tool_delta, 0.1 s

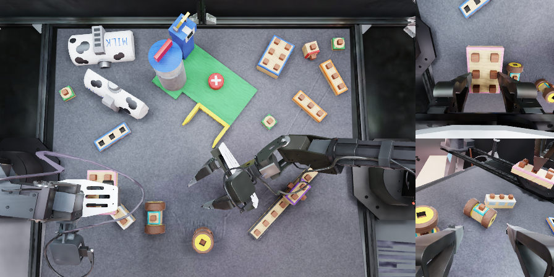R -20 719 -40, -82 37 -43, -52 -20 83, 53. L -233 683 -34, 1 100 0, 100 -1 1, 45. Camera 844, 0 99 12, 100 0 0

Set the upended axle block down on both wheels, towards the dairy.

R488431504540528509501 L496496502501499502455
